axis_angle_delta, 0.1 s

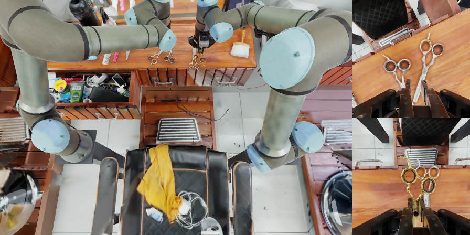R 492 -116 60, 0 0 -100, 0 100 0, 14. L 520 70 54, -1 0 -100, 44 90 0, 21. Camera -174 -4 950, 32 1 -95, 1 -100 -1

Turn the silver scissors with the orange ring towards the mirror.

right position: 0.0 0.0 0.0; gripper: 0.0
left position: -0.7 2.8 -0.7; rotation: 0.00 0.00 -1.00 14.6; gripper: 3.1
